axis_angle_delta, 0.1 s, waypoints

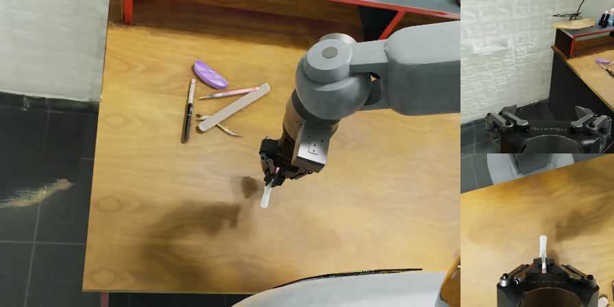R 340 -90 66, -6 2 -100, 34 94 0, 6. L 298 588 283, 72 -39 -57, -47 -88 1, 102. Camera 5 197 849, 44 -25 -86, -11 -97 22

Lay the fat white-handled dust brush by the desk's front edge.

right position: -7.6 -4.2 -0.5; rotation: -0.05 -0.17 0.98 6.9; gripper: 0.0
